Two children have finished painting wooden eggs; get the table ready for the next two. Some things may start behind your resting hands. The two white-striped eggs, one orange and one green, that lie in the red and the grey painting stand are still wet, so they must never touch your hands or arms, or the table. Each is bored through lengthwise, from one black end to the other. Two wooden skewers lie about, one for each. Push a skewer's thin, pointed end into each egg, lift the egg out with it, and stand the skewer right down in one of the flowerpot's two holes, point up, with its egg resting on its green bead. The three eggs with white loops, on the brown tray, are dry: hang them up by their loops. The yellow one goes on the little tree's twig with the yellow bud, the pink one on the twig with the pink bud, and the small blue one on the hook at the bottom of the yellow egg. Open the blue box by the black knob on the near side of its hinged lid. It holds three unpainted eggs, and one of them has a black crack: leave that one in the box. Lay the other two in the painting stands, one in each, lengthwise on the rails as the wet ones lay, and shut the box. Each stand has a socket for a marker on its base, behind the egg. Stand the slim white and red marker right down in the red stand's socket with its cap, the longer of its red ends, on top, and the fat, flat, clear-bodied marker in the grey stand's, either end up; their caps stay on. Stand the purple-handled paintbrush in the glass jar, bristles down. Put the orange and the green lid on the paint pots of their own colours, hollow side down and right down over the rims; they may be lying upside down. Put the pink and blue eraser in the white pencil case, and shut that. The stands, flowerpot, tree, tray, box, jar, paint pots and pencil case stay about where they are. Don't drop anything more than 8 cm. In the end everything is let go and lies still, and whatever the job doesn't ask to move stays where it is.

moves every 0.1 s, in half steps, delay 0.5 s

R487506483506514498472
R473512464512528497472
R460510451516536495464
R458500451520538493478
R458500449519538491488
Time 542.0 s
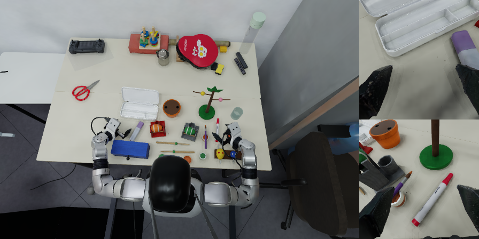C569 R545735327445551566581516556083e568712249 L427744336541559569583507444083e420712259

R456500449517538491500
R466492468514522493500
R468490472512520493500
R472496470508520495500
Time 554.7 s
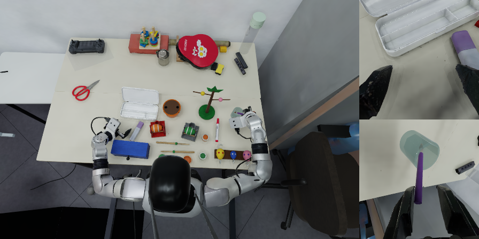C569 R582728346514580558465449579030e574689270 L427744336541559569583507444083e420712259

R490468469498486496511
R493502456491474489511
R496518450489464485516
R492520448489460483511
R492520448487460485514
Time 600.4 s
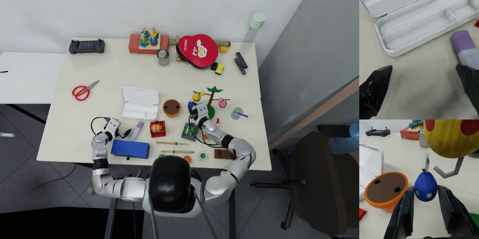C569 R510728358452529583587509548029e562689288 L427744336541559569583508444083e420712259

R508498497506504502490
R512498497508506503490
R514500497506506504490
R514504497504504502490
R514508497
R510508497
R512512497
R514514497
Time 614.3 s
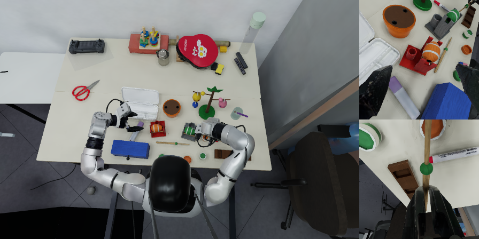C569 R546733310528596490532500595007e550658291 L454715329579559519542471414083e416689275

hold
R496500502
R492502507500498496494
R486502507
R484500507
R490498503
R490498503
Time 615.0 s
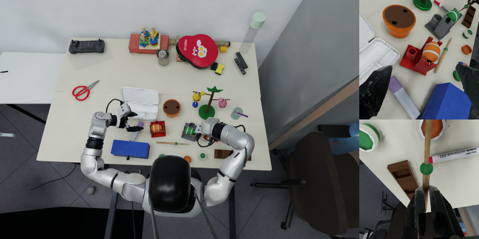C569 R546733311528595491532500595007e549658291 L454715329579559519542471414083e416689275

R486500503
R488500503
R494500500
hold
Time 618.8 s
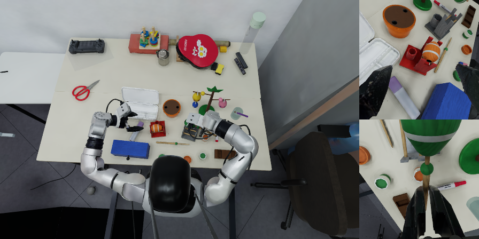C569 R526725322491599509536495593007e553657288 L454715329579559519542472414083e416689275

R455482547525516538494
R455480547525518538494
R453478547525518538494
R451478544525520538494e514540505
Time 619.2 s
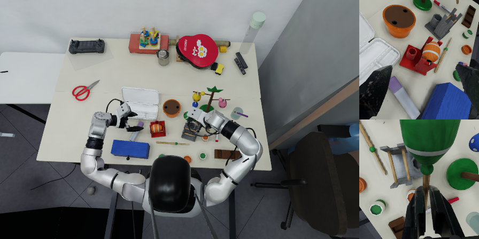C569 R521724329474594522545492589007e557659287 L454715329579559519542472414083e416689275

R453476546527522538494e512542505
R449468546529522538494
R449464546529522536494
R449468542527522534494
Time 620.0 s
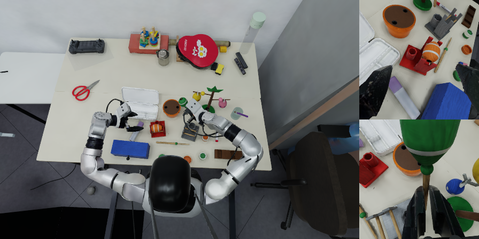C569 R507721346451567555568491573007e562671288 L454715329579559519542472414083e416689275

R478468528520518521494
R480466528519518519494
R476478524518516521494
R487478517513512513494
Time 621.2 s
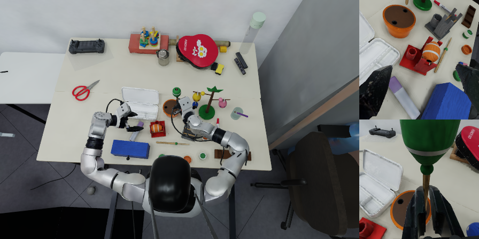C569 R493716359455532583588499548007e555687293 L454715329579559519542472414083e416689275

R496496498
R494496498
R494496498
R496496496
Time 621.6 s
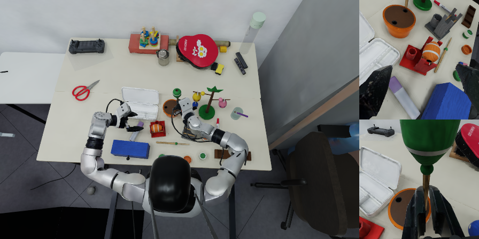C569 R494718359455532584588498548007e555688293 L454715329579559519542472414083e416689275

R496496496
R496496498
R498496500
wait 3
R498504500
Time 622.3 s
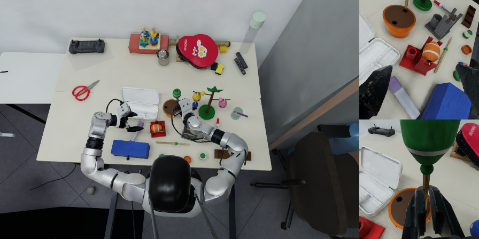C569 R493719359455532583588499548007e555689293 L454715329579559519542472414083e416689275

R498508498
R500512500
R502514502
R502516502
R502518502
R502518502
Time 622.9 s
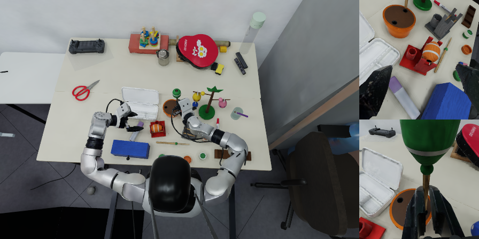C569 R493718359454531583588499548007e555689293 L454715329579559519542472414083e416689275

R502520500
R502518500
R502520500
R500500500500500500494
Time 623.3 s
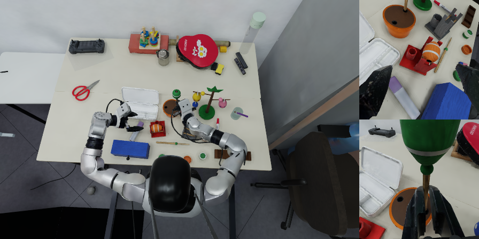C569 R493720359455531584588500548007e555690293 L454715329579559519542472414083e416689275

R500500500
hold
hold
hold
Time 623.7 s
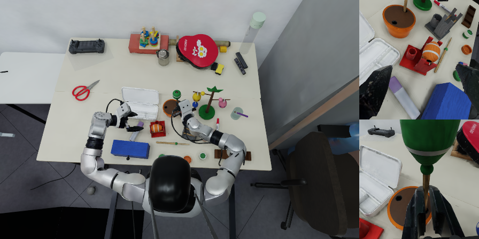C569 R493722360455530584588500547007e554691293 L454715329579559519542472414083e416689275

R502494500
R502486500
R502480498498500498494
R502478498
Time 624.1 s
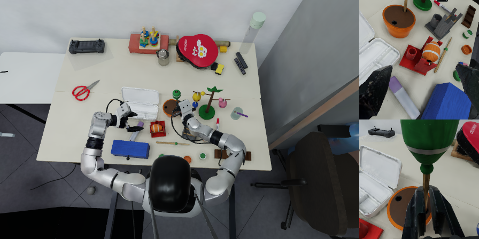C569 R493722360455529584588500548007e554692293 L454715329579559519542472414083e416689275

R502486498
R500494498
hold
hold
hold
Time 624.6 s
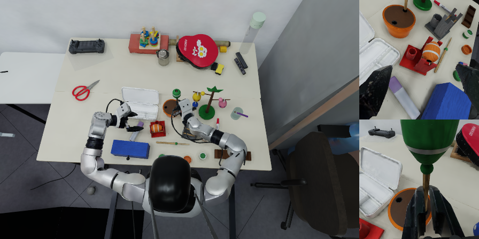C569 R493719360455530584588499548007e555690293 L454715329579559519542472414083e416689275

R500502502
R498508504
R498512504
R500514502
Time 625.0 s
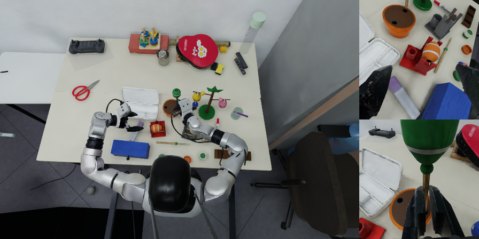C569 R493718359455531584588499548007e555689293 L454715329579559519542472414083e416689275

R502516500
R500518500
R500520500
R500520500
R500520498
R500520498
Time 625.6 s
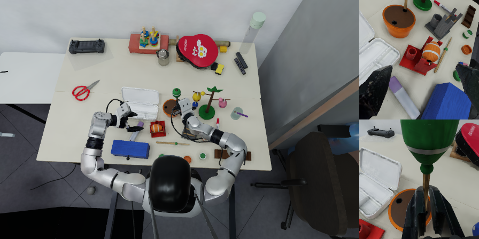C569 R493720360455531584588500547007e554690294 L454715329579559519542472414083e416689275

R500520500
R500518500
R500520500
R500522498
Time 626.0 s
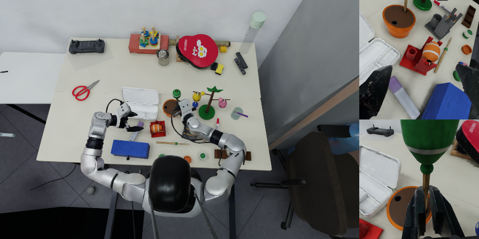C569 R493722360455531584588500547007e554691293 L454715329579559519542472414083e416689275

R500520498
R500520498
R500520498
R500520498
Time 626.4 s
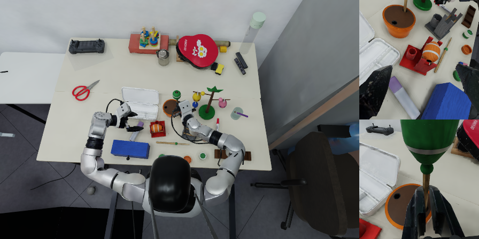C569 R493724360455531584588500547007e553693293 L454715329579559519542472414083e416689275

R500520498
R500520498
R500520498
R500514498498498498524
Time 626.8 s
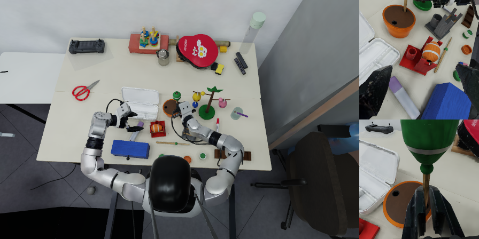C569 R493727360455531584588500547007e553694293 L454715329579559519542472414083e416689275

R500510498498500498524
R500508496498500498518
R500508498
R498508496
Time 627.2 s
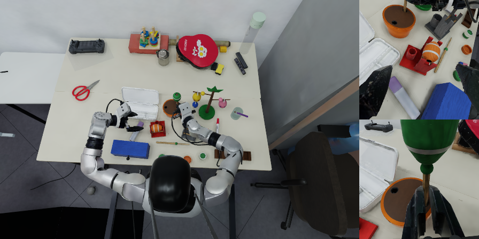C569 R493730360455531584588500547007e552696293 L454715329579559519542472414083e416689275

R498508496
R498508496
R500506498
hold
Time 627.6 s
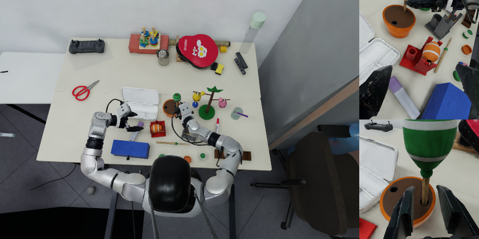C569 R493730360455531584588500547029e552696293 L454715329579559519542472414083e416689275

hold
hold
R509496483 L517502483503508514475
R518490467 L534504465504514528475
R521486456 L550514448502518532460
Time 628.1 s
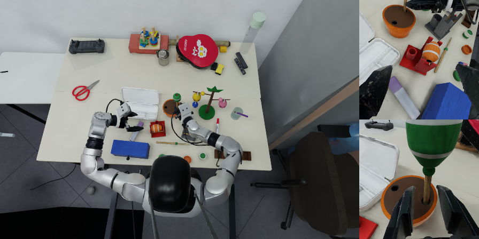C569 R493731360455531584588500547030e552696293 L454715329579559519542472414083e416688274

R513484455 L560522442498518528467
R509486463 L554524446498516522479
R528484468502490504519 L553530450498516522494
R550482470502484506519 L553536452498516524500
R550484476502484506511 L541532461497514518500
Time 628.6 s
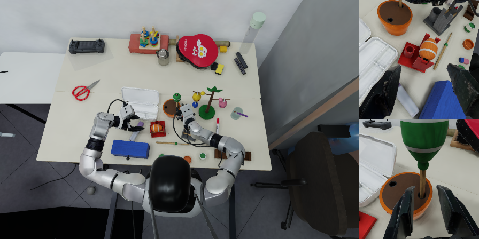C569 R496730357456532584589500546030e555695291 L457715326573566517541478412054e416687274

R542482473503482508521 L536538465498514522500
R550482472503482508520 L534540473502514526500
R555484478502486506512 L532538478502516524500
R553482480504486506517 L521536482500512526500
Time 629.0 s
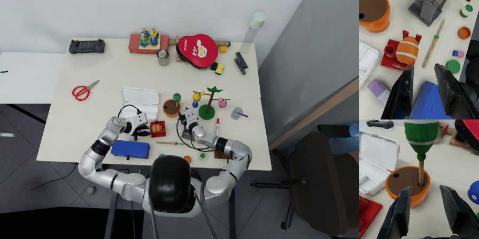C569 R501729351455532583588500548042e561693287 L466719317564576510534483408027e416686274

R559482478504486506515 L515534491502510528500
R575480479506488506509 L520532493502512528500
R575478479506490506500e523488452 L514532493502512530500
R577478480506492506500 L512528497502510530500
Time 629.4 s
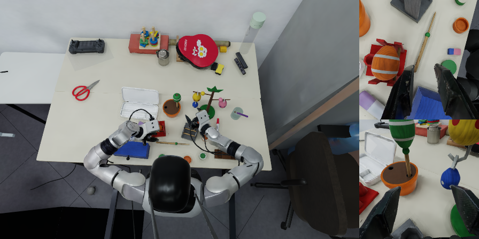C569 R512726347447531579583502555067e569689280 L475724312556583505526488404027e419688280

R577478482506492504500 L512526499504510530500e543486541
R577470488510494503500 L512526499502510532500e549480541
R583474486508496501500 L512528495498512534500
R573480487508498501500 L510528493496510528500
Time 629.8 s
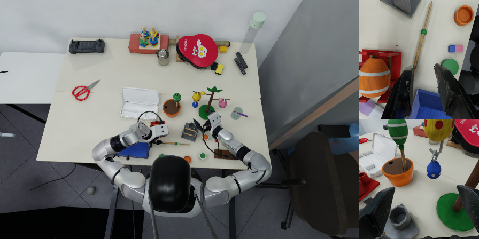C569 R524724342439528574578504563082e574685272 L479729310542591502519494402027e426689289

R573480487508498499500 L504524498500508528500
R579482484506498500500 L504520500500508526500
R591480483506500500500 L510518497498510528500
R567484489 L504516500499506520500
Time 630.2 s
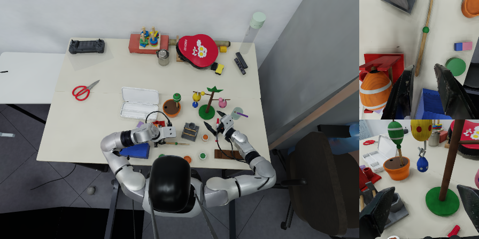C569 R535722339435525572575504567082e576683266 L482732310528596503512500401027e433687295

R561484490506506500500 L502514498499504518500
R557486488504504500500 L502512502499504518500e533478508
R563486487504506500500 L506508500499506518500
R556486492504506500500 L504510502499504514500
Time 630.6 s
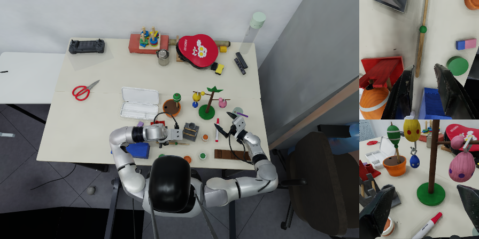C569 R548719335432522570572502570082e577682263 L485735310511599503505503400027e442683301

R544490493 L502510500501504512500
R538492493 L502506502501504510500e522476500
R534494494e501512490 L500502504503502510500e522470500
R530496494e503512488 L500504502500500506500
